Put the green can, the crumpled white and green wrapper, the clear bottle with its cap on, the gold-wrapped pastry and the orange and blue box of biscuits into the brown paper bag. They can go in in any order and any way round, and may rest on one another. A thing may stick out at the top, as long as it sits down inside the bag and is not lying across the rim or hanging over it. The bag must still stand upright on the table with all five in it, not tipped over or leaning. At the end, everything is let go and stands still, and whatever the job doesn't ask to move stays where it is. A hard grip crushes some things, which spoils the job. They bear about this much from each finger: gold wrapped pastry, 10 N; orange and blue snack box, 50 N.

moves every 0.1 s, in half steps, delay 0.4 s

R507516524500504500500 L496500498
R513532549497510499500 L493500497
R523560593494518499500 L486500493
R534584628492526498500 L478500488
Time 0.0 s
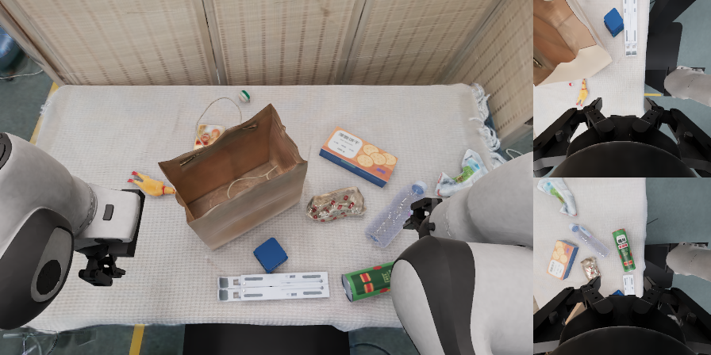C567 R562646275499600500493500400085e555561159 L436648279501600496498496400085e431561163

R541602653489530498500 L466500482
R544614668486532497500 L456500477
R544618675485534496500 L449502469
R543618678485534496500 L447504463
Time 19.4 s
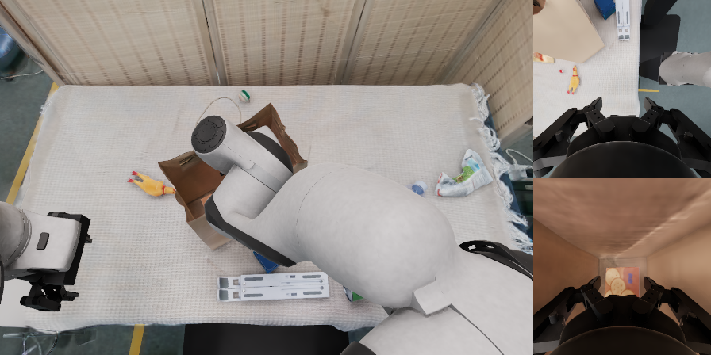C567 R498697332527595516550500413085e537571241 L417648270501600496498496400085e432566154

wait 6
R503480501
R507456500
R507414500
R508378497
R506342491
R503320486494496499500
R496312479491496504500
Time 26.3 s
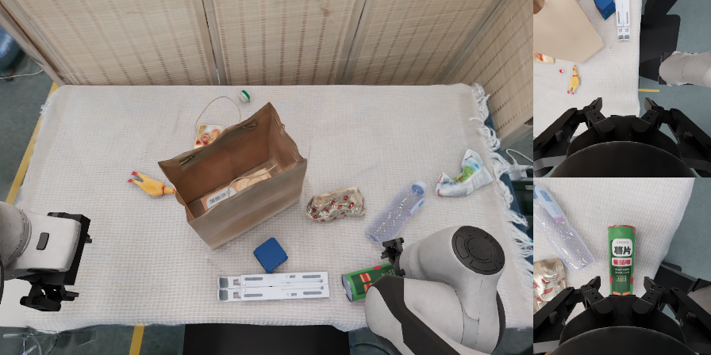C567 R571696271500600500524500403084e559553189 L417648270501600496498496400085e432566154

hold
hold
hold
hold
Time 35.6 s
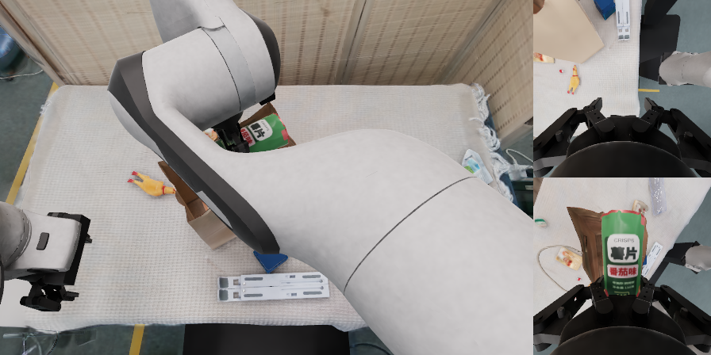C567 R484644321509598484548482414062e540563230 L417648270501600496498496400085e432566154

R496632512
R496632512
R494632513
R494632513
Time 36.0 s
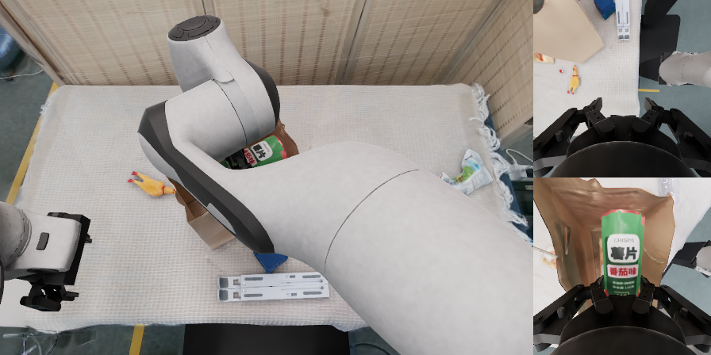C567 R484664320509598484549482415062e540565234 L417648270501600496498496400085e432566154

R493618514
R493602514
R491584515
R491570515
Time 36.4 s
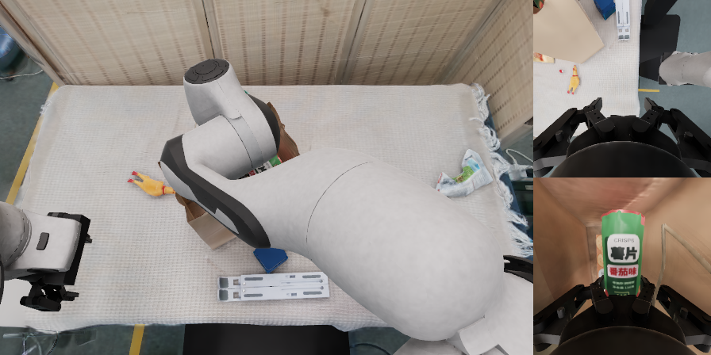C567 R484683319508598483549482415062e538569239 L417648270501600496498496400085e432566154

R490546514
R490528514
R490516514
R491510515
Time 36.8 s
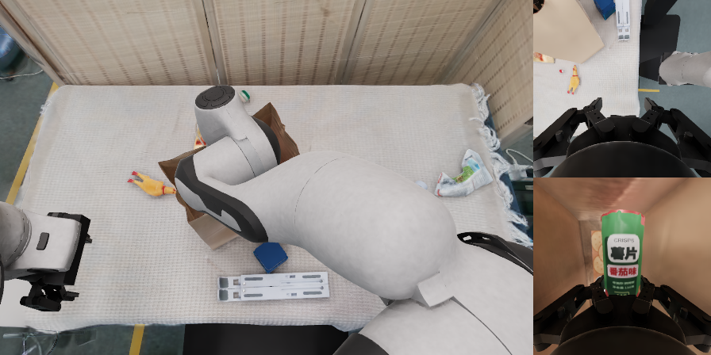C567 R485696319508598483549481415062e537573244 L417648270501600496498496400085e432566154

R491508515
R491508515
R492508513
R492508510
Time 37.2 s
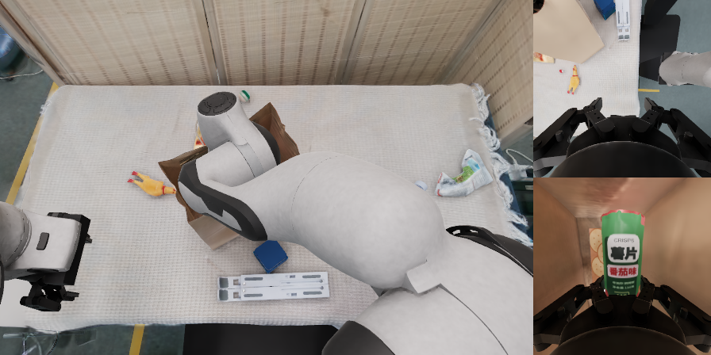C567 R484699319508598483549481415062e536574245 L417648270501600496498496400085e432566154

R494506509
R497504507
R499502506
hold
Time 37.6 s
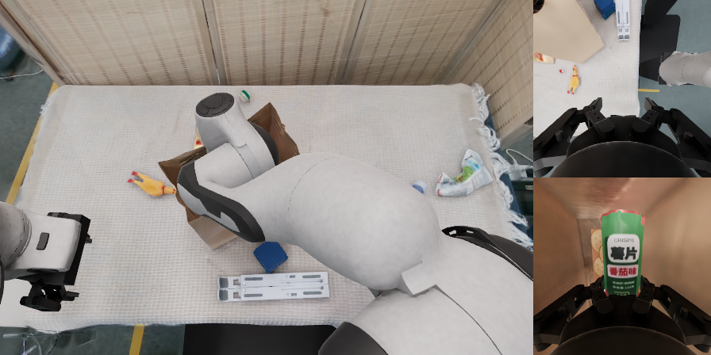C567 R484699320508598485548482414062e535575246 L417648270501600496498496400085e432566154

hold
hold
hold
R502500499500498500514
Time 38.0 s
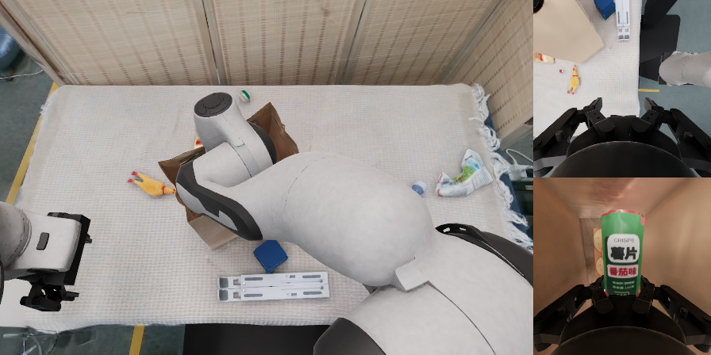C567 R483700321508598485548483414062e535575246 L417648270501600496498496400085e432566154

R502500499500498500509
R502500499500498500509
hold
hold
hold
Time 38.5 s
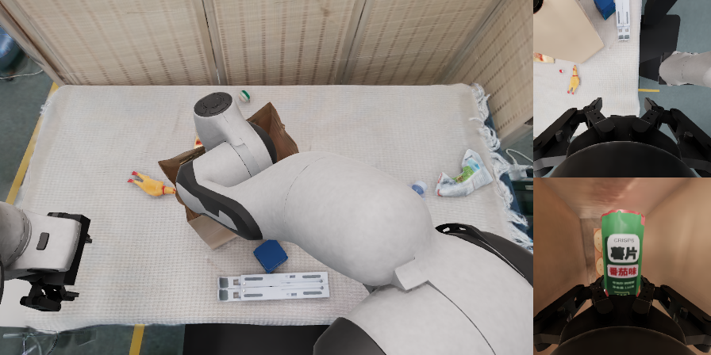C567 R483700321508598485548483414067e535575246 L417648270501600496498496400085e432566154

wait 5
R502472496
R503444493
R504392492
R503344491
R502312489
R501298483
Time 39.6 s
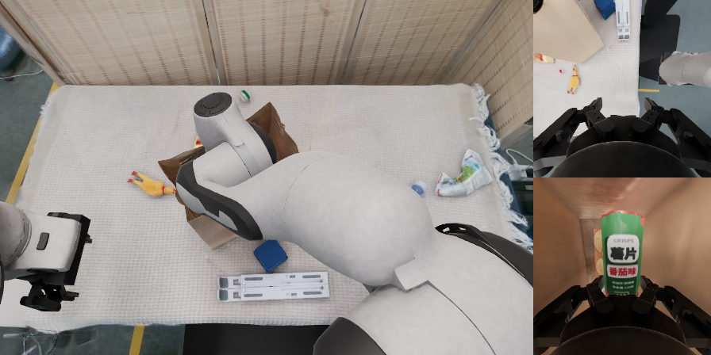C567 R483699322509599485548483414071e535574245 L417648270501600496498496400085e432566154

R507300488499500506500
R513310494503500508500
R528324513512500514500
R542334527520500520500
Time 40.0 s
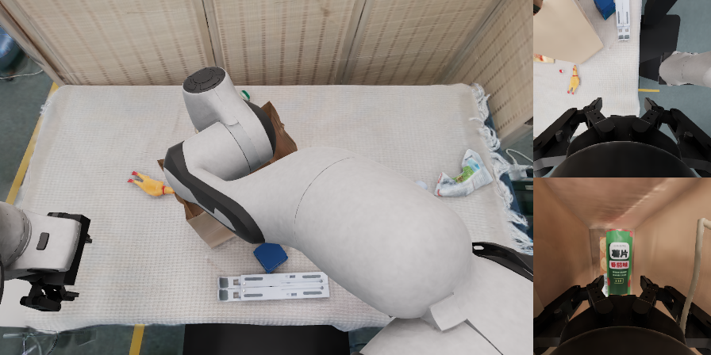C567 R484676323510599487549484414071e538568238 L417648270501600496498496400085e432566154

R585372516517496518500
R623404498510494515500
R657450476504490509500
R672484456499490506500
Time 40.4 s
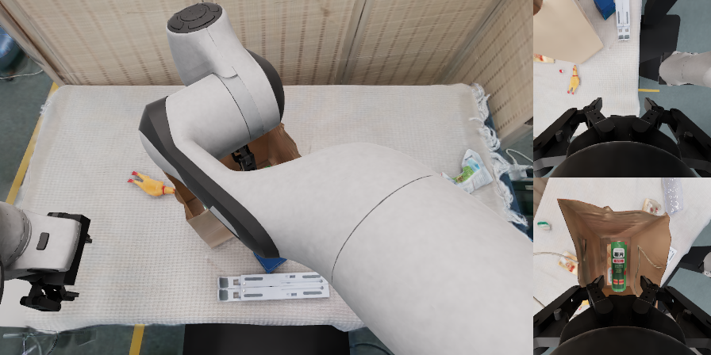C567 R488645328505600497549495413071e543561227 L417648270501600496498496400085e432566154

R676502444498488504514
R671508440499488506514
R665520441500486507511
R661530442501486509500
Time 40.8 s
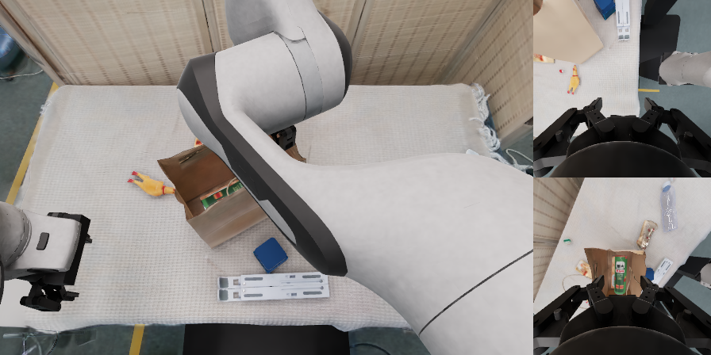C567 R507635330502600501552499415071e548557218 L417648270501600496498496400085e432566154

R651558446503486508500
R641582448503486508500
R624608452502486506500
R612624455502488506500
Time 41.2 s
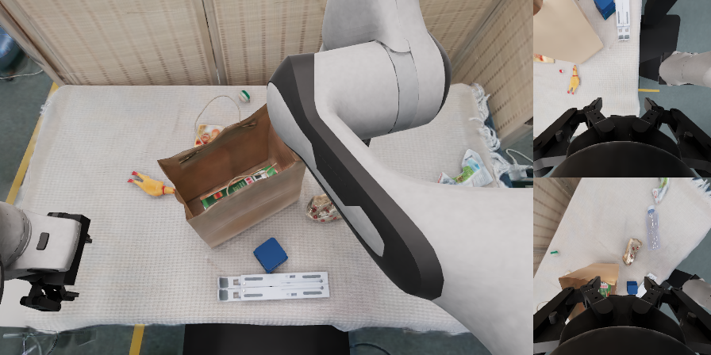C567 R536637325503600499558497418085e553554209 L417648270501600496498496400085e432566154

R607632458502488506500
R606636464502486503500
R607638470502486503500
R609638473502488503500
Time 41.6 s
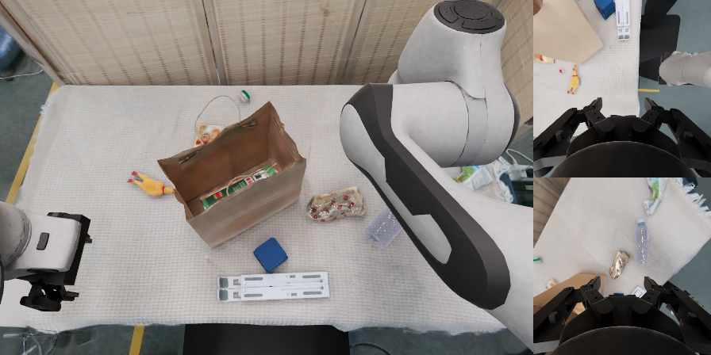C567 R558651320502600499563498422085e557553206 L417648270501600496498496400085e432566154

R600644477501488502500
R588648480501490502500
R554634488501494504500
R526620495
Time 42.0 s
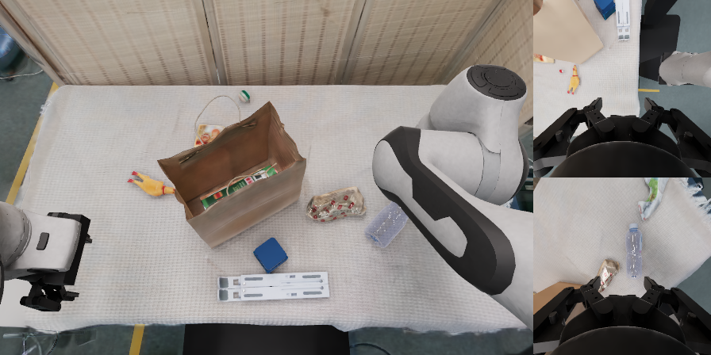C567 R578673315501600500568499427085e560555212 L417648270501600496498496400085e432566154

R504576499
R497540502
R495512503
R493498504
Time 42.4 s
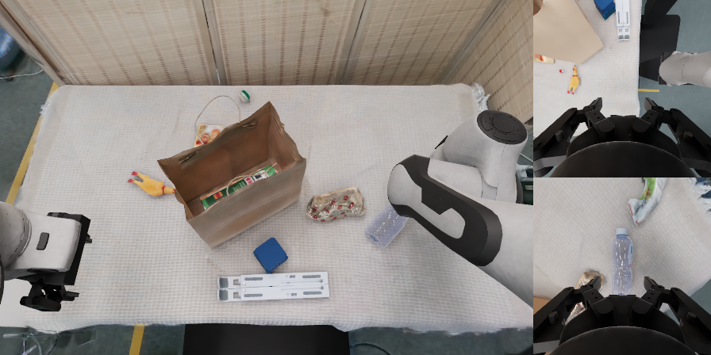C567 R587691313501600499571498429085e562557221 L417648270501600496498496400085e432566154

R493494504
R493494504
R494496502
R496496501
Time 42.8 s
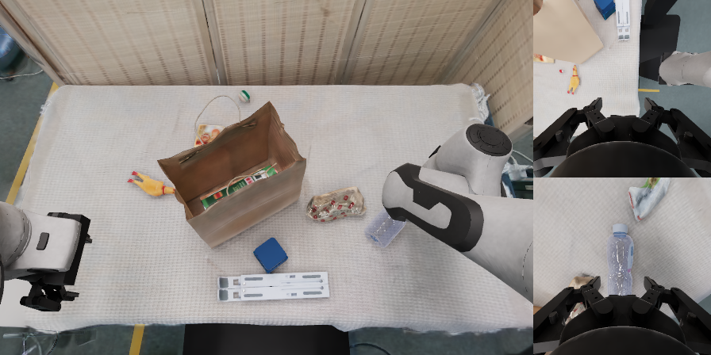C567 R588697313501600498571498429085e563560227 L417648270501600496498496400085e432566154

R496496498
R496498498
hold
R499500496
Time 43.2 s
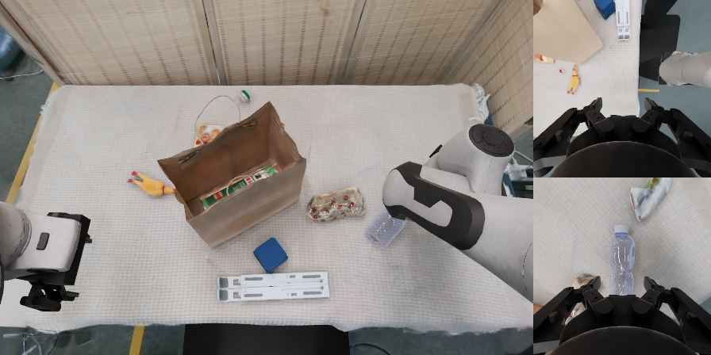C567 R587697313500600500571500429085e563560227 L417648270501600496498496400085e432566154

R499500496
R501502494
R501502494
R501500494
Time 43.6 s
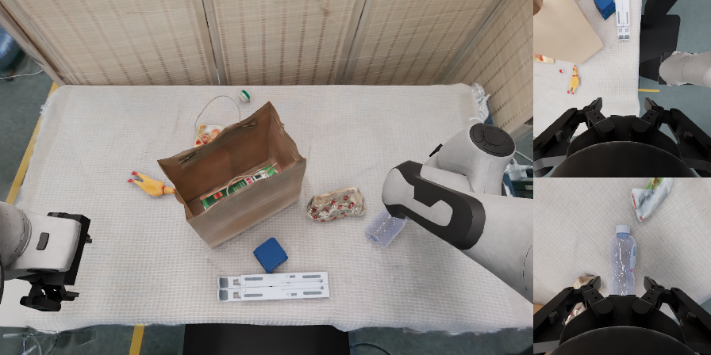C567 R587696313499600500571500429085e563559226 L417648270501600496498496400085e432566154

hold
hold
hold
hold
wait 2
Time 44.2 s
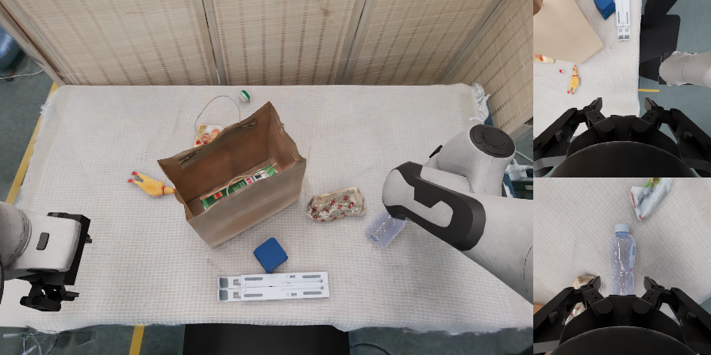C567 R587696313499600500570500429085e563559226 L417648270501600496498496400085e432566154

R499518503
R499536503
R501554504
R502570506
R503580508
R502584511
R502582511
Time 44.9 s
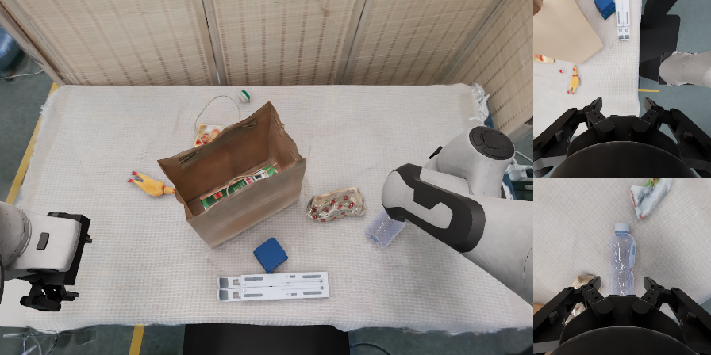C567 R587698312499600500571501429085e563560227 L417648270501600496498496400085e432566154

R503576512499502498500
R504556514
R504536517
R503518519
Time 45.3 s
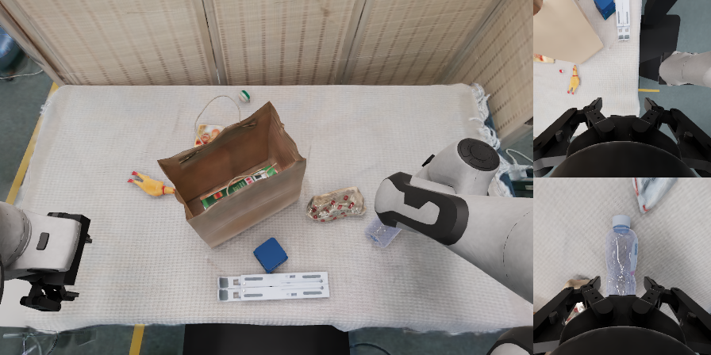C567 R586708312499600500571501429085e564563233 L417648270501600496498496400085e432566154

R503506519
R503506519500502500460
R503506515500502500460
R502508513500502500460
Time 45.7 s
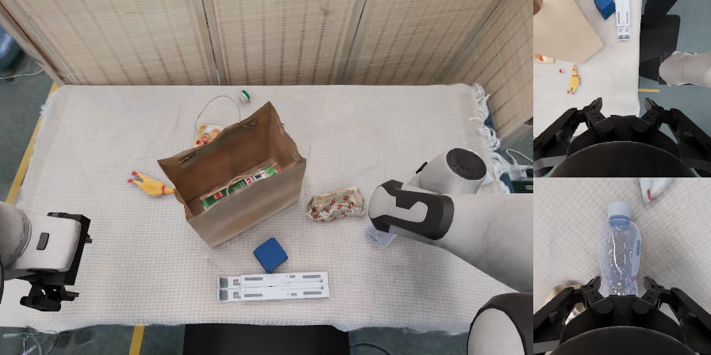C567 R586714311500600500570500429085e564566238 L417648270501600496498496400085e432566154

R502508513500502500460
R502508513500502500460
R502508513500500500460
R501508512499500498460
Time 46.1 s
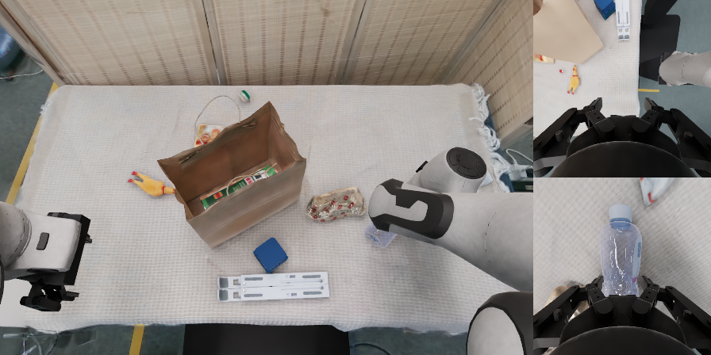C567 R586713312500600500570500429064e564566238 L417648270501600496498496400085e432566154

R502508511499500498460
R502508506497500499460
R501508504
R500506500
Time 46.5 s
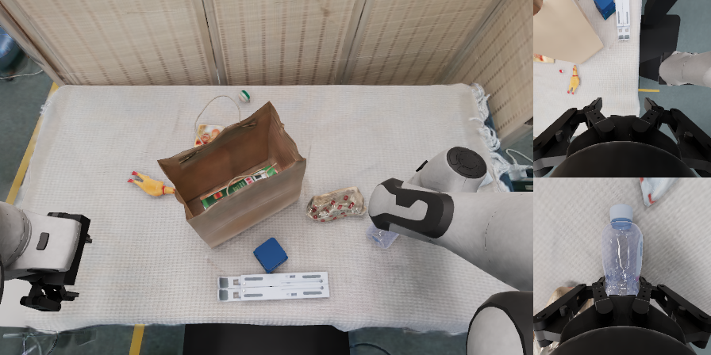C567 R587713313500600501570501429054e564566238 L417648270501600496498496400085e432566154

R499506498
R498506497
R498506497
R498506497
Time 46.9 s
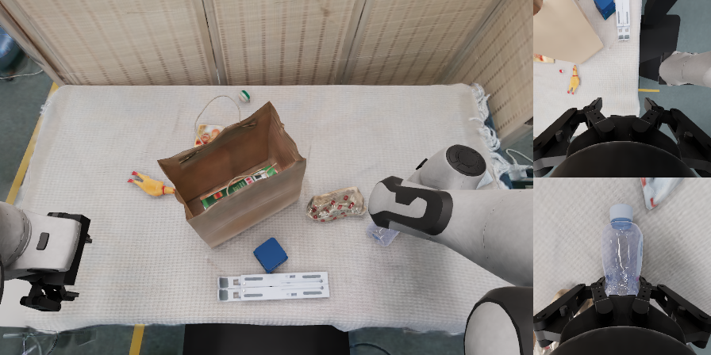C567 R587713314500600501570501429054e565566239 L417648270501600496498496400085e432566154

R498506497
R498506497
R498506497
R498506497
R498506497
R498506497
R498478497
R498448497
R492394496
R486342493
R460308493503508501490
R436296490507514503490
R414302485511518505490
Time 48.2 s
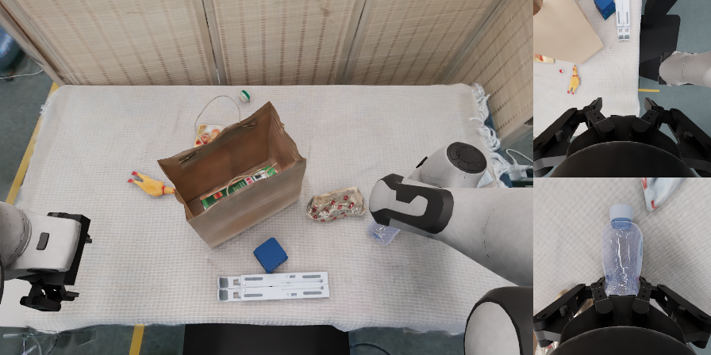C567 R587711315499600500571500429054e564565235 L417648270501600496498496400085e432566154

R401314481509520506490
R395326478509522506490
R392334478510522508490
R390336482508524509490
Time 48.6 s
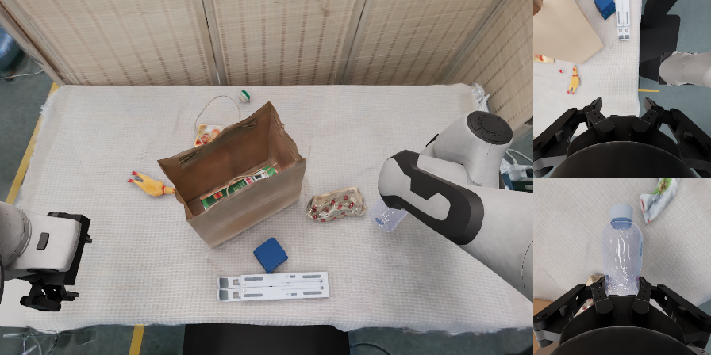C567 R580684319497600504568505426054e561558221 L417648270501600496498496400085e432566154

R389338485508524509490
R378352490508524509490
R367366494509524511490
R349398497504518507490
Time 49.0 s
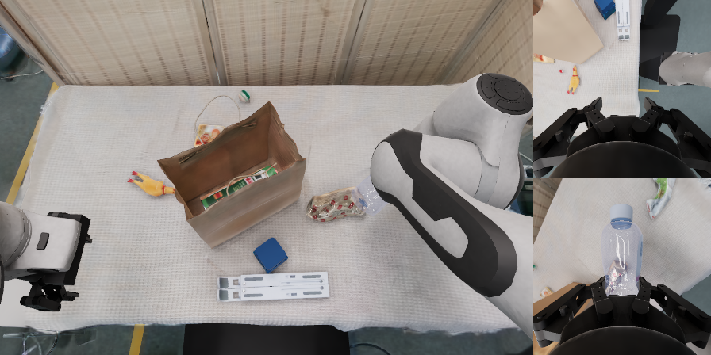C567 R564660320494599510560512421054e558553204 L417648270501600496498496400085e432566154

R337422500501512504490
R329454503498508501490
R325476508496508501490
R327496514496506501490
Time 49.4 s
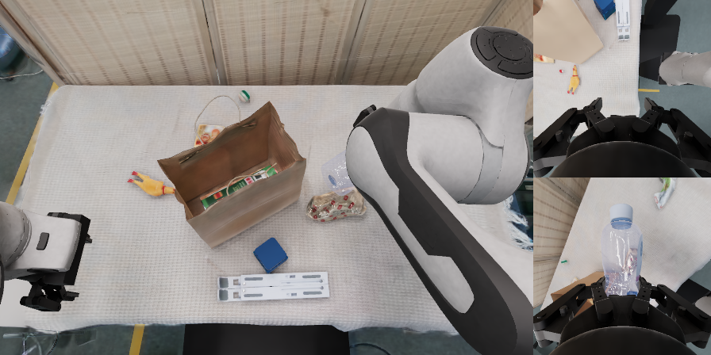C567 R543639322491598517552520417054e556553196 L417648270501600496498496400085e432566154

R329504520494506499490
R332506525495506496490
R335504530497506495490
R361502529498506494490
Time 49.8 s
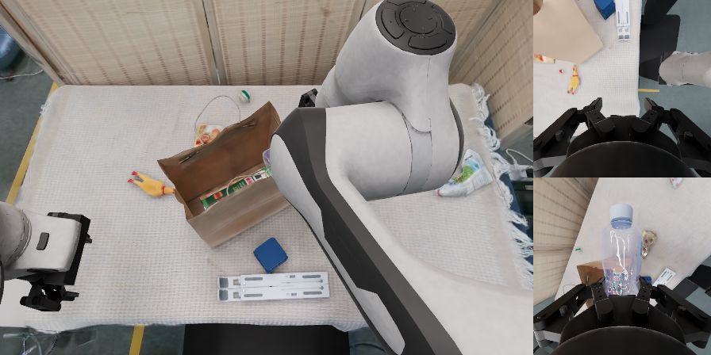C567 R514633323489598518551521416054e552553198 L417648270501600496498496400085e432566154

R386500527499506496490
R438498519498506494490
R478494514498506494490
R506490508498506494490
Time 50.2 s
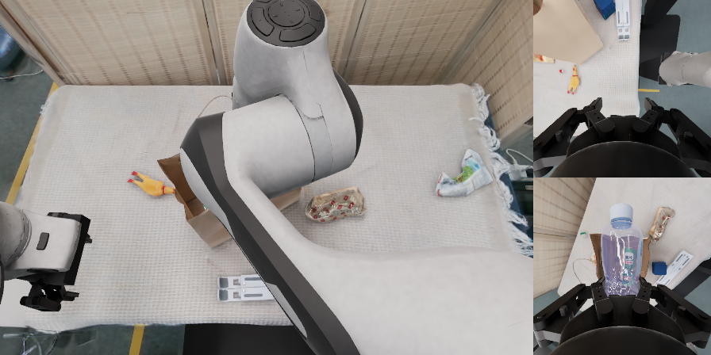C567 R487635325488598517551521416054e548554208 L417648270501600496498496400085e432566154

R516488502500506493490
R518488498500506493490
R519490497500506493490
R515490497501504494490
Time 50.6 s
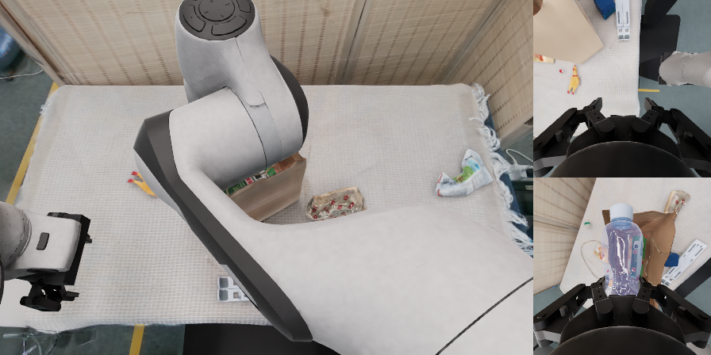C567 R477636328487598516550520416054e545556215 L417648270501600496498496400085e432566154

R512492497
R507494496
R504496495
R501498494
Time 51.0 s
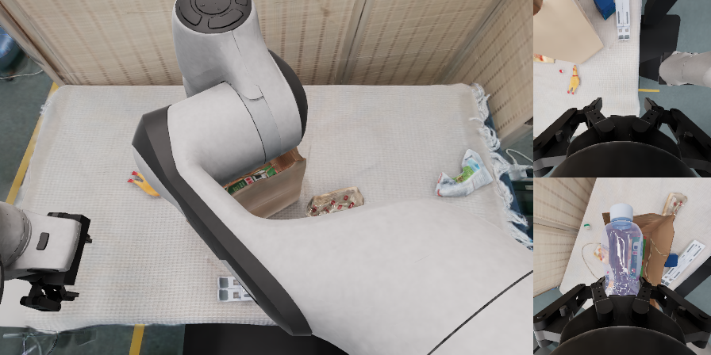C567 R478635328489598516549519415054e545556216 L417648270501600496498496400085e432566154

R501500494
R499502496
R499504496
R502504496
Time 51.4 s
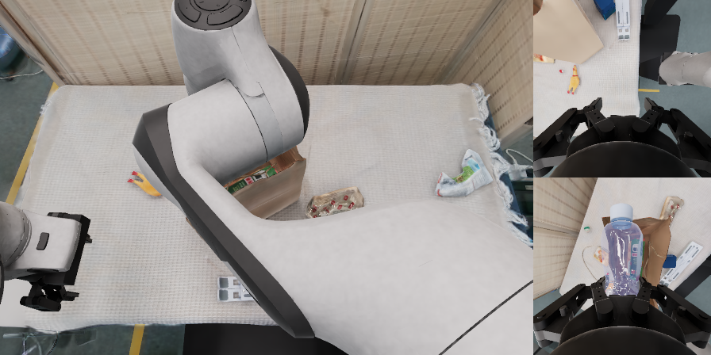C567 R479634328490598516549519415054e545556216 L417648270501600496498496400085e432566154

R502504496
R502504499
hold
hold
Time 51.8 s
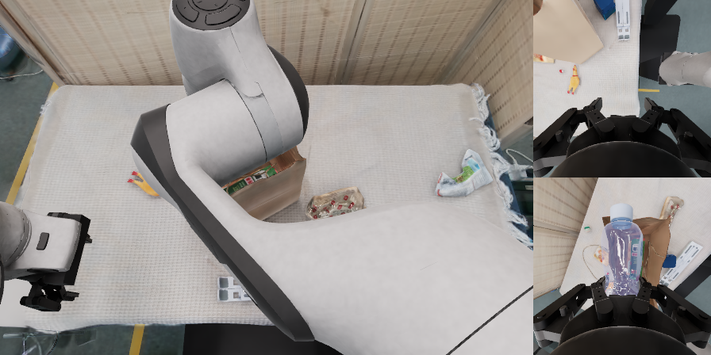C567 R479634328490598516549519415054e546556215 L417648270501600496498496400085e432566154

hold
hold
R498526504
R496552505
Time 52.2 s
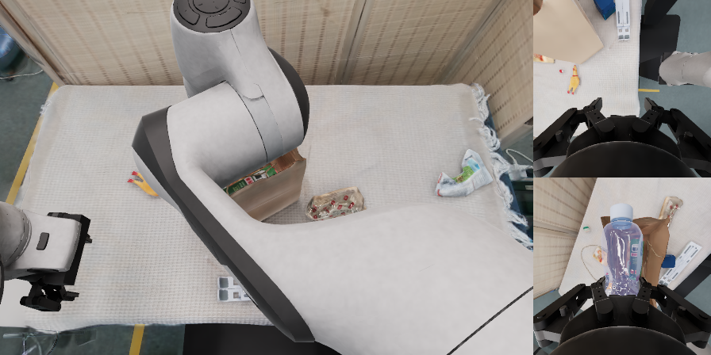C567 R479634328491598516549519415054e546556215 L417648270501600496498496400085e432566154

R497586507
R496612508
R493626512
R492632510
R491630511
R492628513
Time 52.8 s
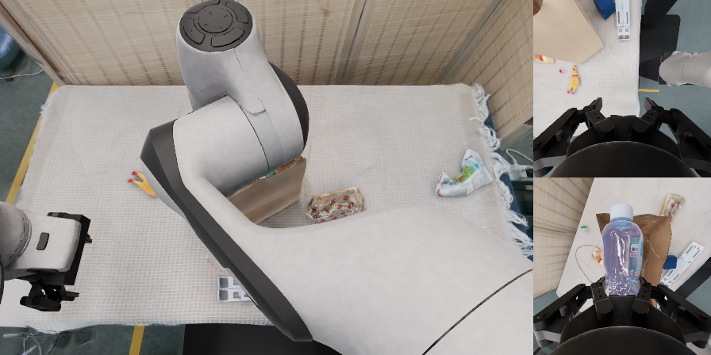C567 R480643327491598516549519415054e545557217 L417648270501600496498496400085e432566154

R492626513
R492626513
R490610514
R490594514
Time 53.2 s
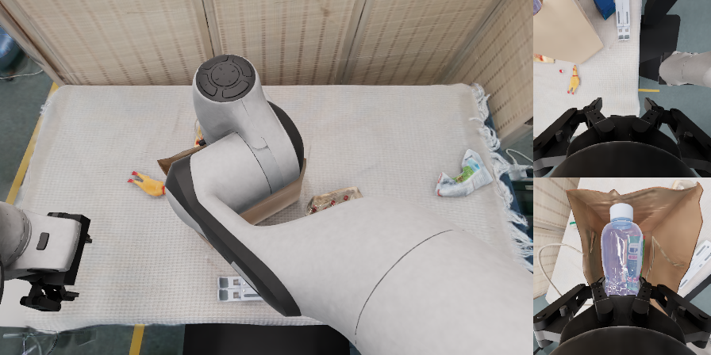C567 R480662327491598516549518415054e544559223 L417648270501600496498496400085e432566154

R490576514
R490564514
R490542514
R490524514
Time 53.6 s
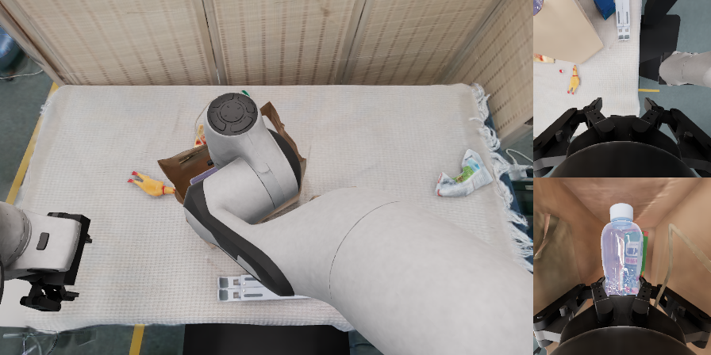C567 R480679327491598516549518415054e542562230 L417648270501600496498496400085e432566154

R490512514
R492508513
R491508511
R491508511
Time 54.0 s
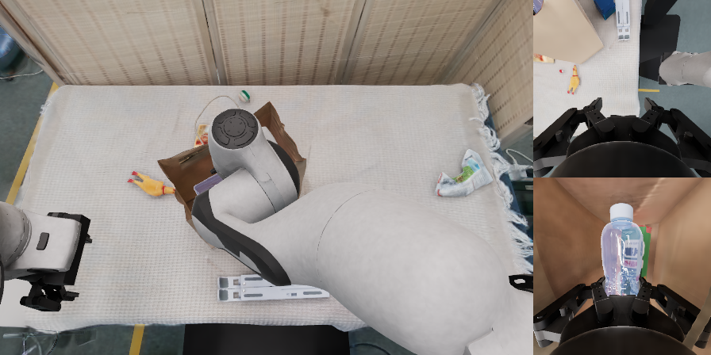C567 R480686327491598516549518415054e541565234 L417648270501600496498496400085e432566154

R492508510
R495508511
R496506508
R497504507
R499504503
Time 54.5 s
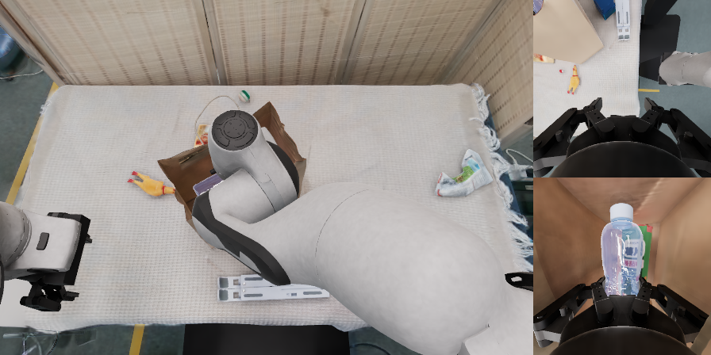C567 R480687327491598517549519415054e541565234 L417648270501600496498496400085e432566154

hold
hold
hold
hold
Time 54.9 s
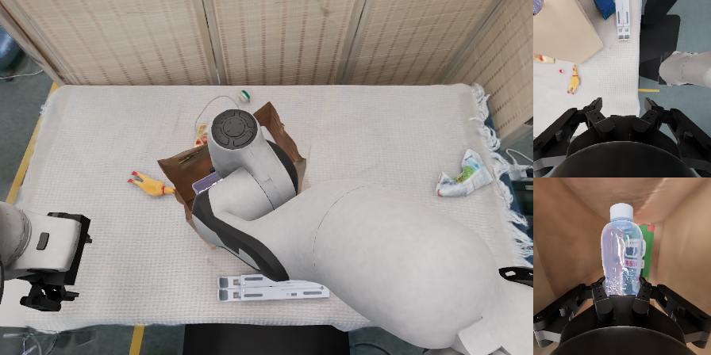C567 R479687329490598517549520415054e540566235 L417648270501600496498496400085e432566154

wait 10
R501500497500500500514
R501500497500500500512
R501500497500500500512
R502498499500500500507
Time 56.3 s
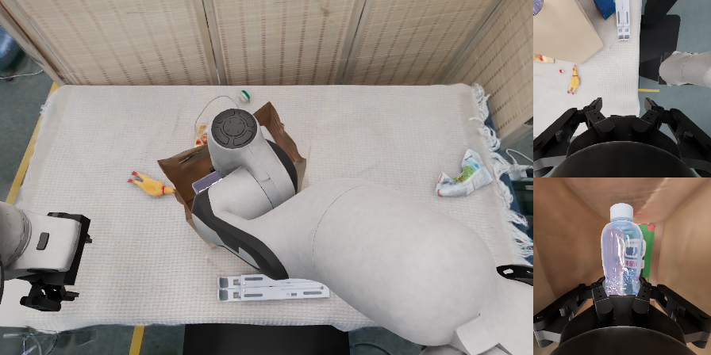C567 R479687329490598517549520415054e540566236 L417648270501600496498496400085e432566154

R499494503
R498492504
R498492504
R498492504
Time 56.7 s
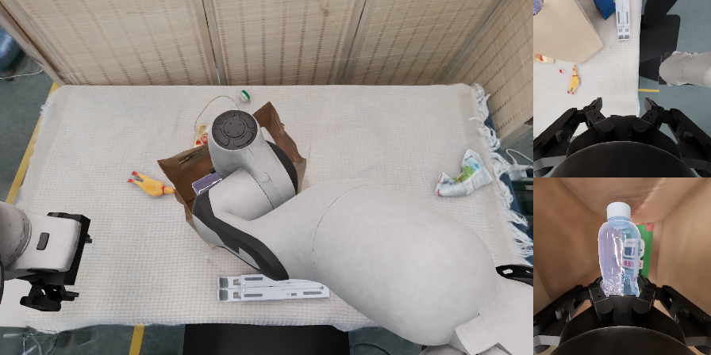C567 R479688328491598516549519415066e540566236 L417648270501600496498496400085e432566154

R498492504
R498492504
R498494504
R500466500
R502440496
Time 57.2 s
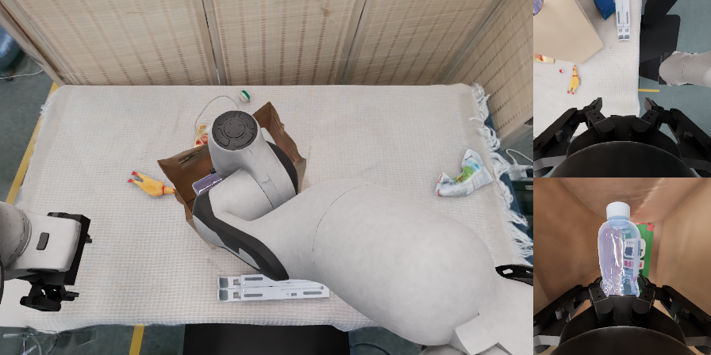C567 R479688328491598516549519415066e540566236 L417648270501600496498496400085e432566154

R503388493
R502348492
R509320489492500498500
R518310488488496496500
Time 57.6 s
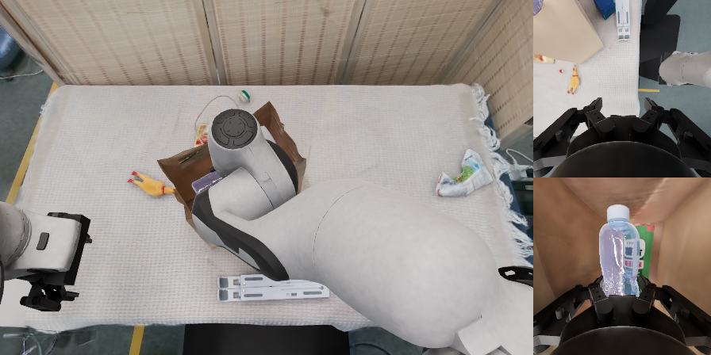C567 R479685329491598518549520415066e541564233 L417648270501600496498496400085e432566154

R543320493475496490500
R562334500465494487500
R600380506469494489500
R627420514476494497500
